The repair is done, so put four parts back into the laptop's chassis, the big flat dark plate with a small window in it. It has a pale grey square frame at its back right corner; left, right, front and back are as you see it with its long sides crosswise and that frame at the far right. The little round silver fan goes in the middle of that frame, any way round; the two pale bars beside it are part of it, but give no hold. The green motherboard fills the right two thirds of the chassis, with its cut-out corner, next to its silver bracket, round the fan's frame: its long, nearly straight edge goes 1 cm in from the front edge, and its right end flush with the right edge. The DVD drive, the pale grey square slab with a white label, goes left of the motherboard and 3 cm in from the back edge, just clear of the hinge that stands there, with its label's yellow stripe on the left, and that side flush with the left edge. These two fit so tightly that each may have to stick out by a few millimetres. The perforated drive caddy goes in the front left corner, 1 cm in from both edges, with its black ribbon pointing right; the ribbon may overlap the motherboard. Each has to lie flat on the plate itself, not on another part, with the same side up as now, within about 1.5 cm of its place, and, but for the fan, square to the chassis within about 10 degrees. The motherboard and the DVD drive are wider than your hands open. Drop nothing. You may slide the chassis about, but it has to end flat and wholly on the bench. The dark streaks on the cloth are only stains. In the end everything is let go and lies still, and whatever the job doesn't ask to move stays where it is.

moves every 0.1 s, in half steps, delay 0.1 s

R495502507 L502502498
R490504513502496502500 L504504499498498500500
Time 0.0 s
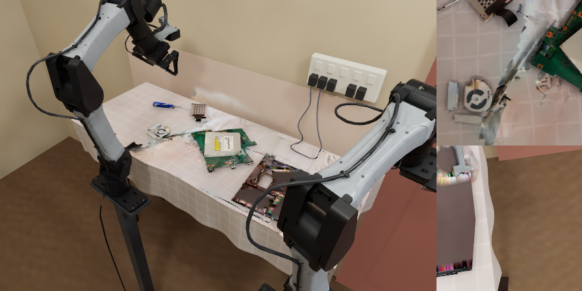C540 R596623376527589536577502437098 L458622490528588538578502437098

R475512533504492503495 L509512497494496499500
R462518549505488505495 L515518496490492499500
R452524566507486505492 L519526493486492498490
R453518572509486505494 L523530493484490498490
R455516570512488504500 L521528493486488498495
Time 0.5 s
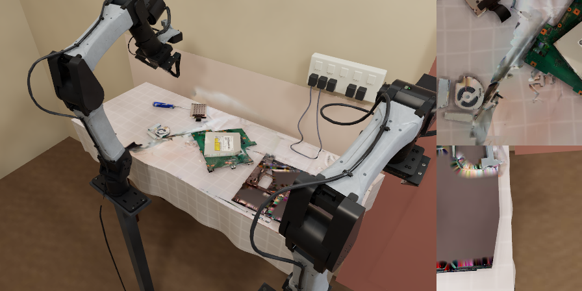C540 R588628385519590538583506445088 L461626489527590534580499439089

R457516572512490504494 L521528493486488498494
R454522576511490506494 L521528493486486496494
R454522576511490508500 L521530493484486496500
R456526578511490508494 L524530491484486496494
R456528580511488508494 L524530491484488496494
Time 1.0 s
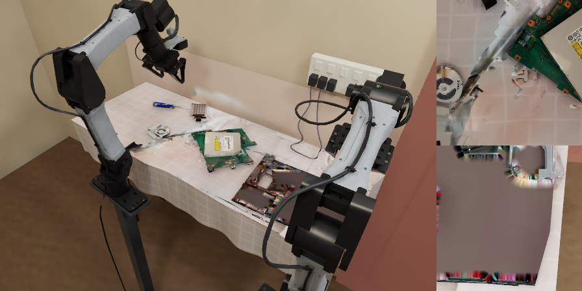C540 R578632397512589543589510455080 L465631488526593527583493445081

R454526580511486510500 L524532491484488496500
R451526582511486510494 L524532491485488494494
R449526581513486510495 L526534490485488492494
R447526581511486510500 L528532488485488492500
R447526581510486512494 L530532488483488491494
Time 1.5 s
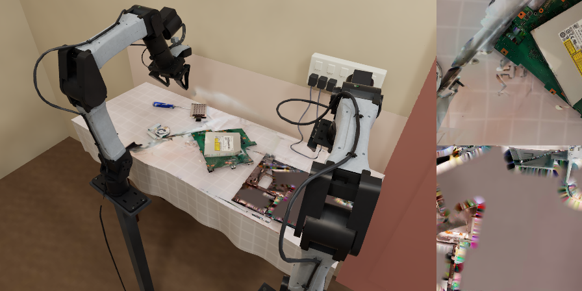C540 R568639411502589546593516465072 L468638486526594522586487451072

R447526583510486512494 L530532488483488491494
R447526583512486512500 L528536488483486491500
R445524583513484510494 L528536488483486491494
R443524584513484510494 L530536488483486489495
R443524584512484512500 L530534490483488489500
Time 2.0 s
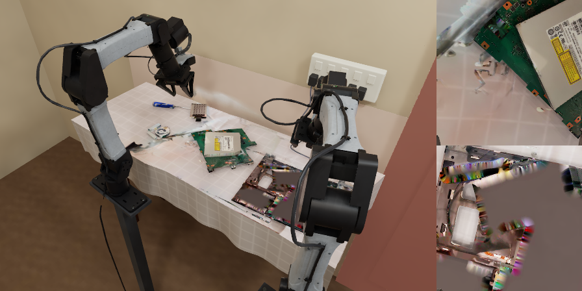C540 R558646424492588547595521476061 L473645485528595516589480459062

R443522586512484512494 L530536488483488489494
R445516587514484512494 L530536488483488489494
R442510590517482511500 L530538486483488489500
R457498568515488508500 L524526489487490492500
R457500568515486510500 L524526491489490490500
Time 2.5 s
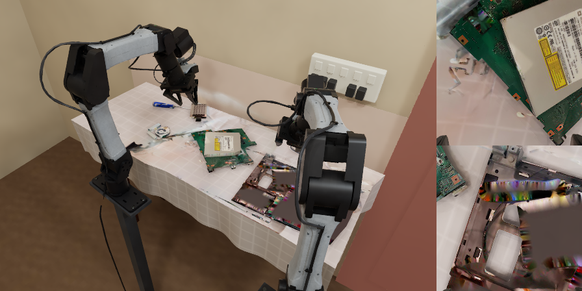C540 R548655437482587547595527486055 L477653483531595510591473468056

R453504570513486510500 L526528490487490490500
R443512583512482512500 L526538488485488490500
R452508564511486510500 L522526489489492492500
R452510562511486510500 L524526489487490490500
R452508566511484510500 L526528490487490490500
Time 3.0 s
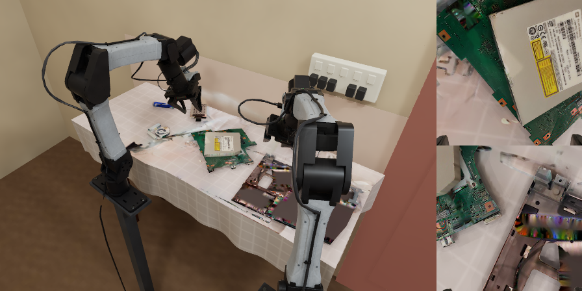C540 R541660446475585546595531494055 L480658482535593507591468474056

R443512583512482512500 L528538488485488490500
R452510564511484510500 L522530489487492492500
R451514557508484511500 L524530489487490490500
R448514561508482511500 L526530490487490490500
R440516578510480512500 L528540488486488488500
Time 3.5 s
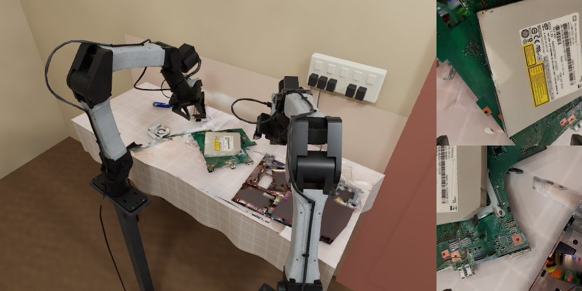C540 R533665459466582546593537502055 L484666481539592504591462483056

R449516557509482509500 L522530489489490490500
R448522553507480509500 L524530489489490490500
R447518555507480509500 L526528492490490488500
R446518563509480509500 L528532490488490488500
R447522547505482509500 L524530489487490490500
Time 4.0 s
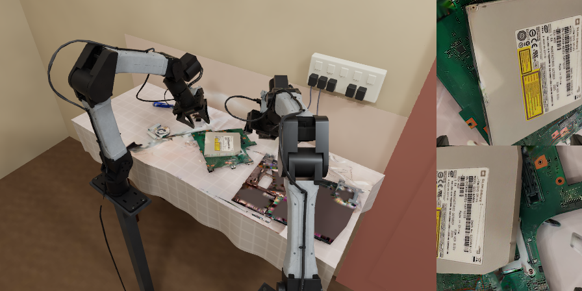C540 R526669470460579547591540511055 L487672480543590502590458490056

R453524529501482508500 L522524491489492490500
R460518526499484508500 L519520493491494493500
R464514523501486508500 L517518492491494493500
R467514517499488508500 L516516490493496495500
R470514510497488506500 L512514490493496495500
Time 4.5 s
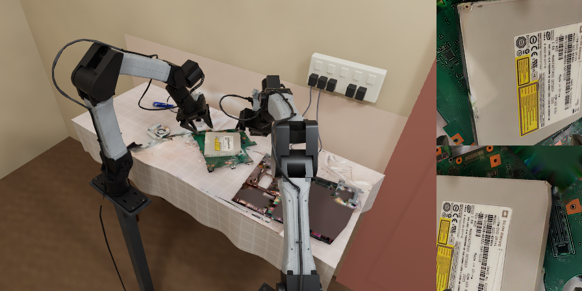C540 R521673477455577545589543516055 L490676480546589501589454496056

R470512510499488506500 L510512489493498495500
R473512508499490506500 L509512491492498497500
R473514504497490506500 L508512489492498497500
R473514508499490504500 L508514489492498497500
R475512504499490504500 L506510489492498497500
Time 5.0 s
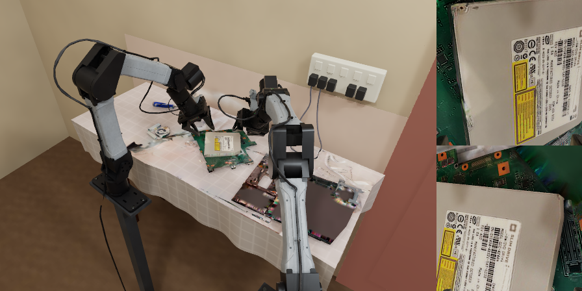C540 R519675479453577544588544519055 L491678480548588501588452498056

R478510499497492504500 L506508489494500499500
R482506497499492504500 L505504491494500499500
R484504498499492504500 L504504488494500499500
R484504498499492504500 L502504488494500499500
R484504498499494504500 L502504488494500499500
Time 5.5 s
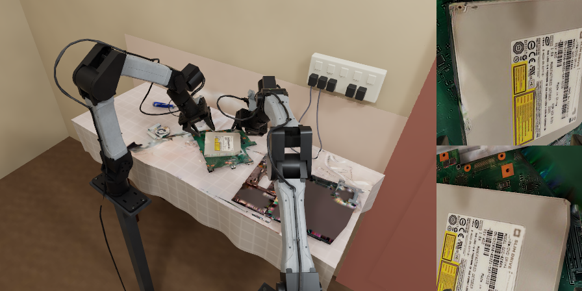C540 R518675480452577542588544520055 L491678480549587501587451499056

R484504500499494504500 L502504488494502501500
R484506498499494504500 L502504488494502501500
R484506498499494504500 L502504488494502501500
R486506498499494504500 L501502490
R486506498499494504500 L501502490
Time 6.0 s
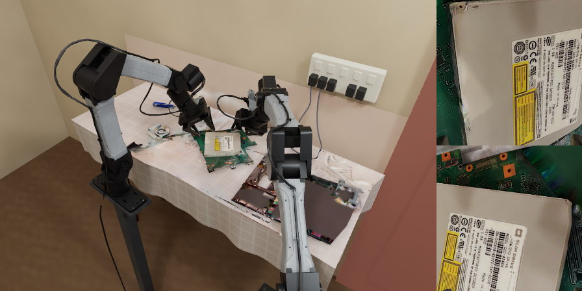C540 R518675480452577542587544520055 L491679479548588501588452499056

R486506498500494502500 L501502490
R486506498500494502500 L501502490
R486506498500494502500 L501502490
R486506498500494502500 L501500490
R486506500500494502500 L501500490
R486506500 L501500490
R490504499 L501500490
R492502497 L501500492
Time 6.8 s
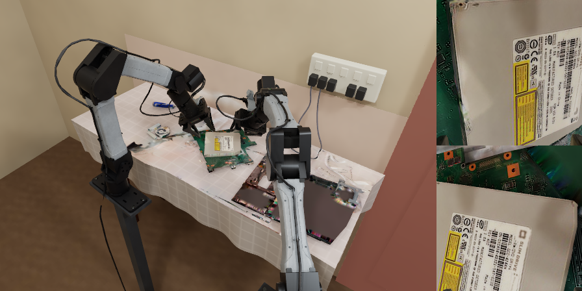C540 R517676480451577541587544521055 L491679479548588501588452499056

R494502499 L501500492
R494502499 L501500494
R494502499 L501498494
R494500499 L501498494
R494500499 L501498494
R494502499 L501498496
R494502499 L501498496
R494502499
R494500499
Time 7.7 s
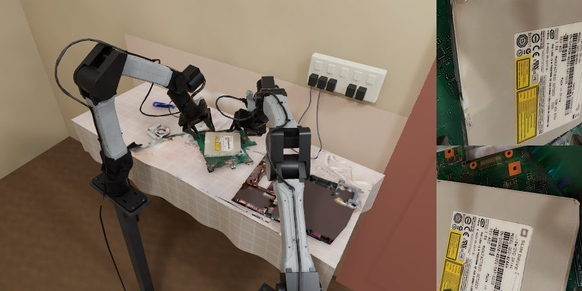C540 R517676479451577541587545521055 L491679478548588499588452500056

R494502499
R496502499
R496502499
R496502499 L502498500
R496502499 L502498502
R496502499 L502498502
R497510493 L509504497
R500518486500500502500 L513510494
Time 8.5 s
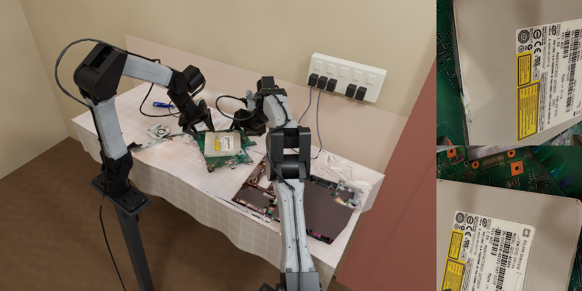C540 R517678479450577540587545521055 L492679477548588498588452500056

R500530486 L511524496
R500510498508502501500 L506536501
R499478518518502503500 L499546504
R500490516516502500500 L496548501
R500498512512502500500 L497540504
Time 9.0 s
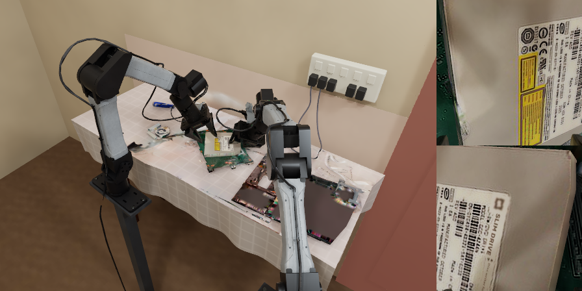C540 R517686477450577538586546520055 L493685476548588497588452500056

R501506506508502499500 L499534504
R501514504 L499526504
R502522500 L499524504
R499526494 L502518502
R495530491 L504516503
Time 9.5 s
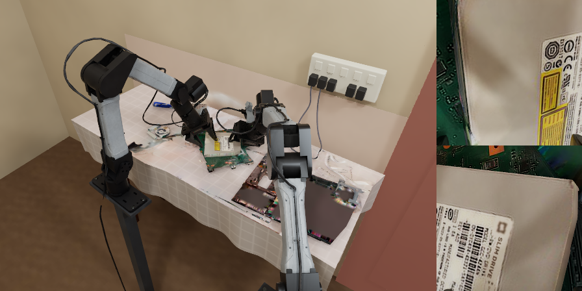C540 R516686479448574543586546524055 L494688477549587498587451500056

R492530487492502497500 L506516499
R486530484490504497500 L510516499
R482530483490504497500 L512516500
R478532483490504497500 L514516502
R477532480488504496500 L514516502
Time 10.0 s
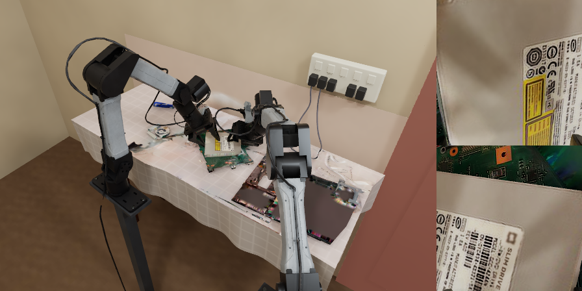C540 R515686480449573545586545525055 L496688477549587498587451500056

R471530477488502498500 L518516503
R461520474488498502500 L523504506505504495500
R452508469487492508500 L527492508508506485500
R442494467486488512500 L533476511511508479500
R432480468486484514500 L538462514512510475500
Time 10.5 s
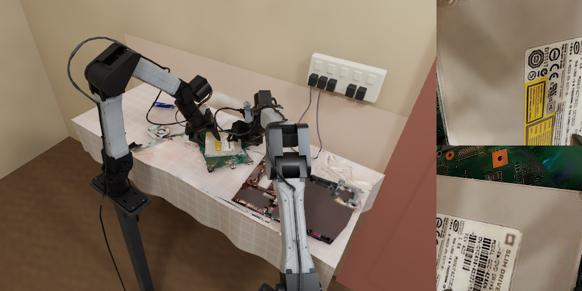C540 R515686480450574545587544524055 L496688477547588498588453501056

R430464469488484514500 L540452514514510474500
R429452473493484517500 L542440514514510474500
R433444476497486518500 L545430511514510474500
R436438480502488516500 L547420509514510474500
R450432480508492517500 L560414505516514472500
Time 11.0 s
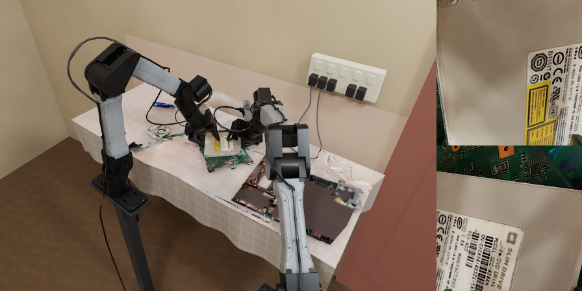C540 R514685478450576541587545522055 L495687476546589496589454501056

R463426478511498518500 L573412501517518468500
R472428472511500518500 L579422500519518468500
R473424478514500516500 L580428504519518466500
R468424485516498517500 L578432508519516466500
R463428490516496515500 L573436511517514466500
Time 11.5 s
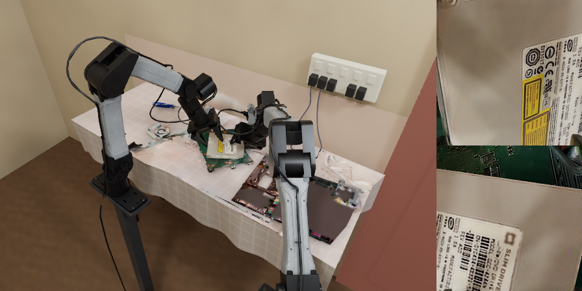C540 R518685473452577543587546516055 L499684472546589493589454496056

R458430494516494515500 L567440514517512468500
R456434494514492514500 L564442516517510468500
R455436489512490514500 L564444516515510468500
R457436488510490516500 L567444514515510468500
R458436486510490516500 L566446516515510468500
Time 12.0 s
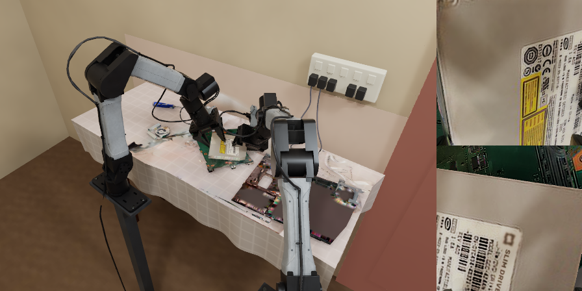C540 R519686471453577543588546514055 L501683471546589492588454494056

R455432487512490516500 L564446516515510468500
R453432491512490516500 L562448517515510468500
R450432495512490514500 L560448519515508468500
R450432497512490514500 L560448521515508470500
R450432497512490514500 L560450521515508470500
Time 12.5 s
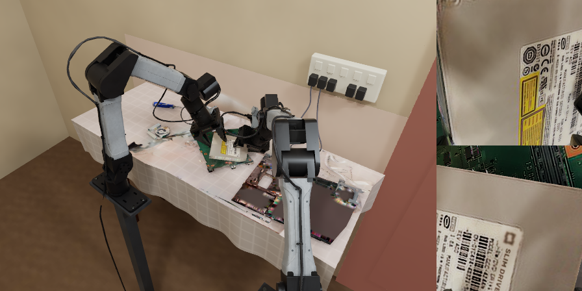C540 R520686470453577543588546513055 L501683470546588492588453493056

R450432497512490514500 L560450521515508470500
R450432497512490516500 L560450521515508470500
R450432497512490516500 L558450521515508470500
R452436497512488514500 L560450521515508468500
R452440497512488514500 L560452521515508468500
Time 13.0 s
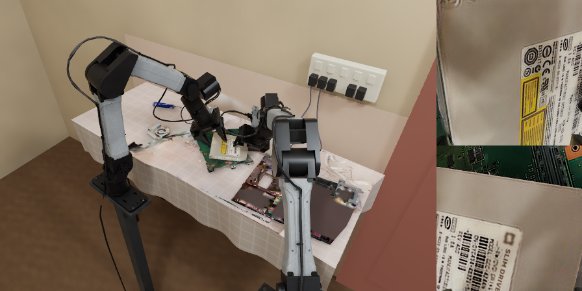C540 R520684470453577544588546513055 L501683470546588492588454493056

R452444497512488514500 L559450523515508468500
R452444497512488514500 L559450523515508468500
R460426496514492514500 L566444518515510468500
R468408495516496513500 L573440515517512468500
R489406482518504513500 L590440503517516466500
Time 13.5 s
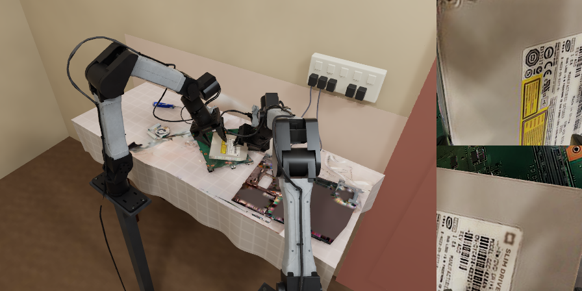C540 R521683470454577544588546513055 L502682470546589491588454492056

R506410473521508511500 L604444491517520466500
R518428458520512513500 L617450477515526468500
R523444457518514513500 L622452472513526468500
R520454463516512513500 L615452473513524468500
R520456463516512513500 L614452468511524467500
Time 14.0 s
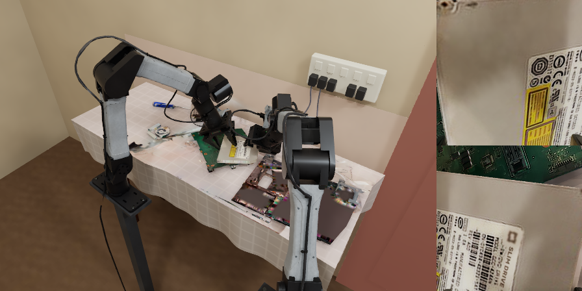C540 R531678459460576552589545502055 L512682462545588486586453480056

R522458461517514511500 L614450465511524467500
R524458461517514511500 L614450465509524467500
R526460459517514511500 L617450461509526467500
R528462460517514511500 L619450459507526467500
R526464461515512510500 L615450459507526469500
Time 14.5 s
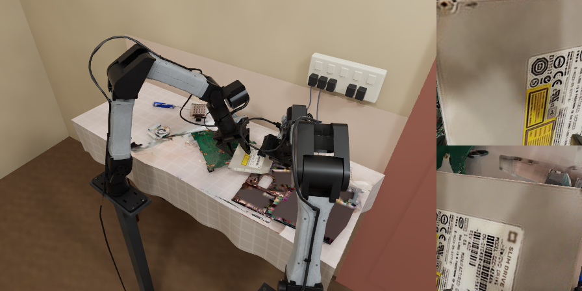C540 R541677447468575557589545490055 L523682453542588480583453469056

R523466465515510508500 L613450458505524466500
R521468467515510508500 L611452460505524464500
R509478477515506508500 L604458467506522462500
R502486488515502508500 L599464476506518460500
R489500504513498508500 L585474486506514462500
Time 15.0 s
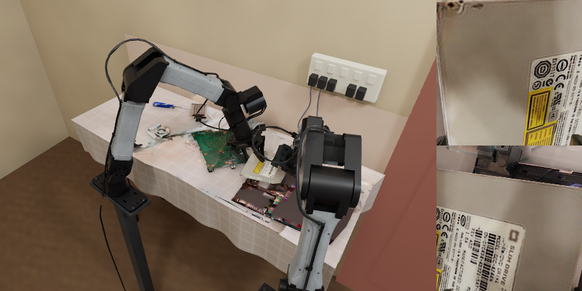C540 R549679437474575560587545481055 L532683445540588476579453461056

R484510512513496508500 L578480493506512460500
R482502515513496508500 L575472497506510460500
R480510513509494509500 L570476494506510462500
R478516511506494511500 L564480493503510464500
R476518509504494513500 L562482493503510464500
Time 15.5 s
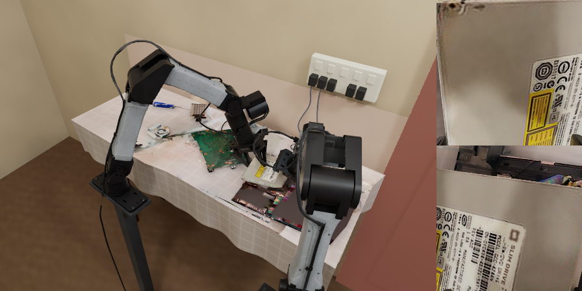C540 R550681437476575562588544481055 L533686445540588476579453460056

R475520506504494513500 L562482493503510464500
R475518506504494513500 L560478493503510466500
R475518506504494511500 L560478493503510466500
R477512507504492511500 L560476493503510466500
R475512506504492511500 L560480493503510466500
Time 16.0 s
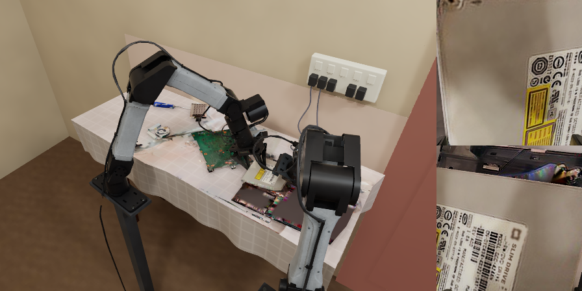C540 R550685437476575561587544480055 L533689445540588476579453460056

R475514504502492510500 L558484492503510468500
R473518502502492512500 L556488492502510470500
R474516500502492512500 L556488492502510470500
R474514500502492512500 L554488492502510470500
R472514500500492512500 L554488492502510470500
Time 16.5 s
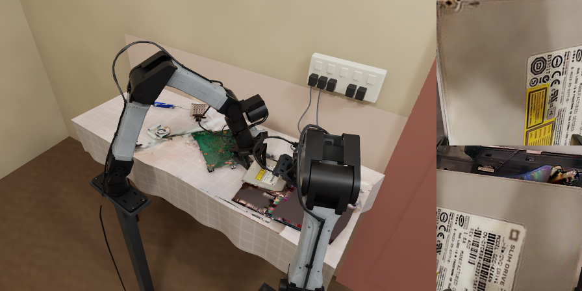C540 R550686437476575562587545480055 L533689445541588476579453460056

R472514500500492512500 L554486492502510470500
R472514500500492512500 L554486492502510470500
R472514500500492512500 L554486492502510470500
R472514500500492512500 L554486492502510470500
R472514500500492512500 L554486492502510470500
R476514498500492512500 L554486492502508472500
R478512499501492510500 L553488494502508474500
R484510498501494508500 L549490495501508478500
R490508499501496508500 L545490499501506480500
R492508497501496508500 L542492500500506484500
R496506497499496506500 L536490501502504486500
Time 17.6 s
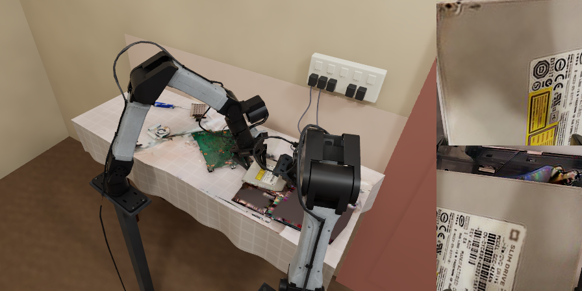C540 R550686437475575562587545480055 L533691445540588475579453460056

R503506496500498502500 L528484502501502490500
R505504497 L524482504503502490500
R505504497 L524482504504502488500
R505504497 L526484504504502488500
R505506497 L526484504504502488500
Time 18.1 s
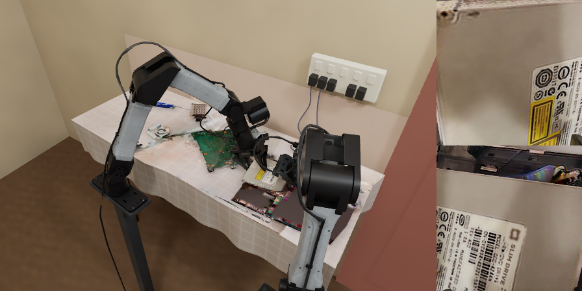C540 R550686437475575562587545481055 L534691445539588475579453461056

R504504499 L526484504504502488500
R502506498 L526484504504502488500
R502506498 L524484504504502488500
R502506498 L524484504504502488500
R502506498 L524486504504502488500
R502506498 L524486504504502488500
R502506498 L524486504504502488500
R502506498 L524486504504502488500
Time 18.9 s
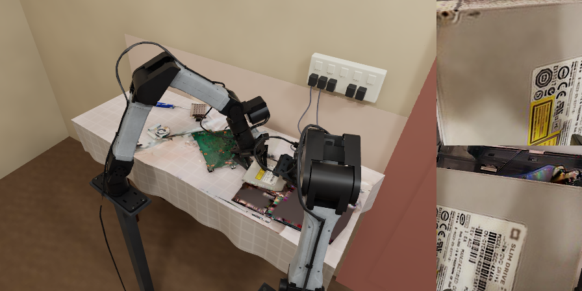C540 R550685437474574562587546481055 L534690445540588475579453460056

R502506498 L524486504504502488500
R500504498 L522486503504502488500
R498504500 L520488503501502490500
R496504499 L516490502501502492500
R496504499 L516490502501502492500
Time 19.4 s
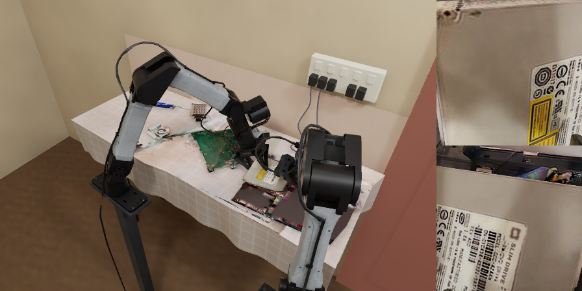C540 R552686437474574562587546481055 L535690446541588475578452460056

R496504499 L516490502501502492500
R496504499 L516490502501502492500
R496504499 L516490502501502492500
R496504499 L516490502501502492500
R496504499 L514490502501502492500
R507502495 L497494506501500496500
R518500490 L480500509500500500500
R524490485 L472492514
R529480482 L461484516
R525462483 L456468512497498506500
R522442489 L454450507497498508500
R518420501501508494500 L448440506498500512500
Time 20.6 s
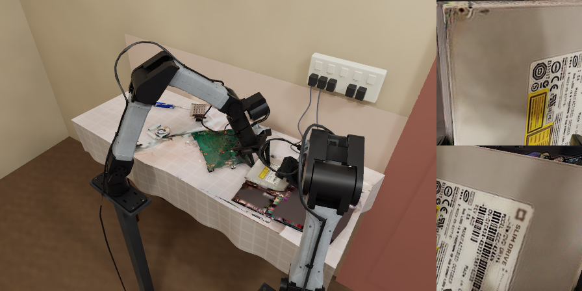C540 R552685434469575559586549483055 L536686448546585475575448458056

R515406510503512492500 L446436510498504514500
R501414518499520494500 L427450526502510516500
R489430523490528497500 L407468539501514520500
R476454527482538499512 L389490550503522523511
R475470531478546501512 L383500553505528521511
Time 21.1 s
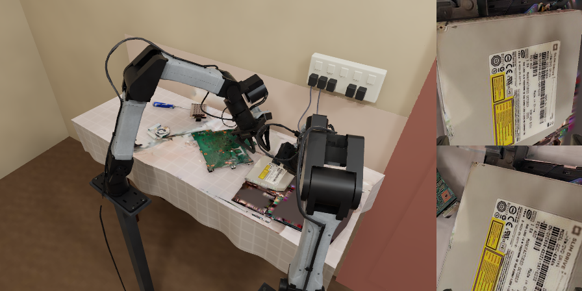C540 R546673439470575559584550480060 L534675455547585475570447452061

R488486527478548499506 L391504540503528519506
R492502527474552500508 L391506536504532517509
R492506527473554502508 L393504537504536515509
R496500528478550501500 L400502532502532514505
R491496531480550501509 L398508533502532514508
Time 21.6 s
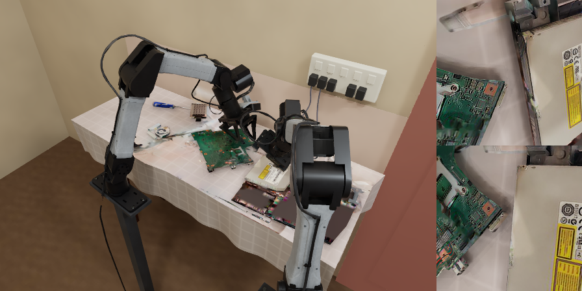C540 R533673446475582552574551456076 L521673470543587475559452435077

R489498533480552501509 L394514533500534516508
R493498531482548499500 L401518524495532518505
R490500529480548501505 L399524527495532518506
R489500531479552503505 L397532525493536519505
R496500530482548501500 L399534515491532521500
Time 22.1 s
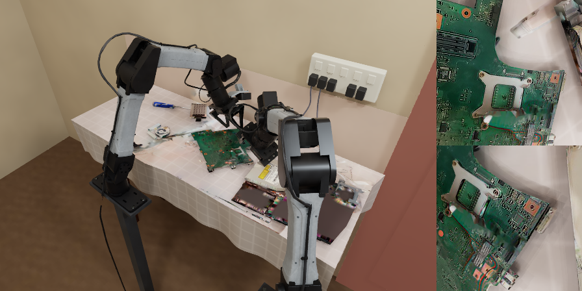C540 R524673453478586547562549439087 L513673481541588476546457422088

R492502527484548502500 L400532517489532519500
R495504521484546502500 L403530510489530519500
R498502524486544500500 L408526508487528516500
R507500519488538498500 L416524496485524518500
R514498514488534496500 L421524488485520518500
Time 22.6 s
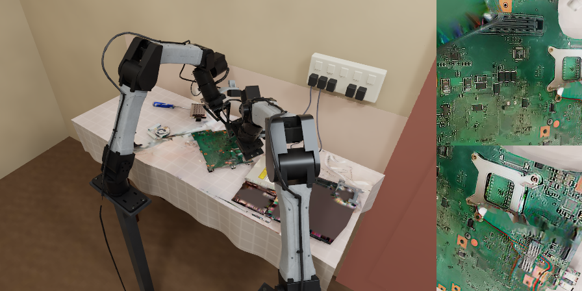C540 R515675459478588542547547425087 L504675492539589475532461414088

R518496513491530495500 L428522481483518520500
R518496513493528493500 L430522479483514520500
R519498509495524491500 L432522480483512520500
R521498507495524491500 L433522478481508521500
R525496510496522489500 L437520474481506521500
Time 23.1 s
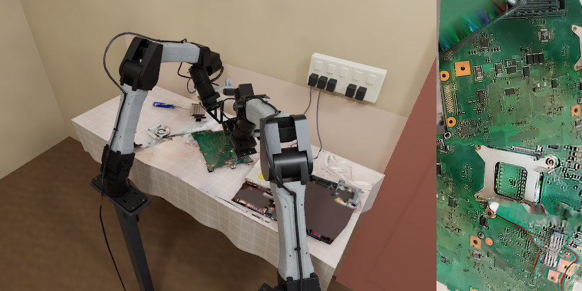C540 R512676461478589539538545419087 L500676496537589473523463410088

R525494512498520490500 L439520475481506521500
R525494512498520490500 L437520472481506521500
R525494510498520490500 L439520473479504521500
R527494508500518488500 L440520469479502521500
R531494507500516488500 L444518465479500521500
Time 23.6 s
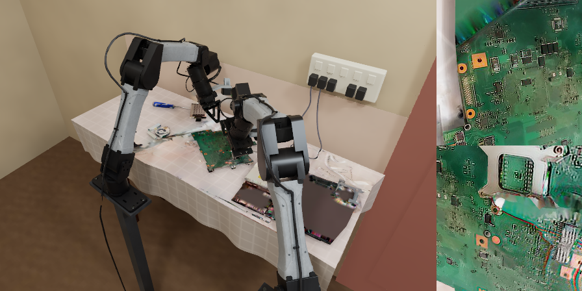C540 R510677463478590539534544417087 L498677499537589473520465409088

R534492505500514486500 L447516462478500523500
R536492505500514486500 L449516460476498523500
R536492505500514486500 L449516460476498523500
R536492505500512486500 L449516460477498521500
R536492505502512486500 L449518460477498521500
